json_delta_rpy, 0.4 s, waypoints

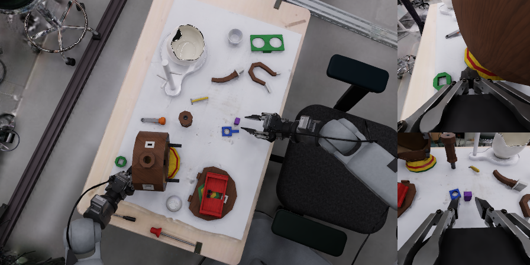R 372 -466 58, 73 27 -63, 34 -94 0, 38. L 577 -125 9, 13 -75 -65, -98 -17 0, 0. Camera 399 -233 1037, 8 -11 -99, -78 -62 1

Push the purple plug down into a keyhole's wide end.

{"right": {"position": {"x": 23.4, "y": 6.9, "z": -23.4}, "rotation": {"roll": -0.2, "pitch": 0.8, "yaw": 0.8}, "grip": 0.40}, "left": {"position": {"x": 0.1, "y": 0.0, "z": 0.1}, "rotation": {"roll": 0.0, "pitch": -0.1, "yaw": 0.1}}}
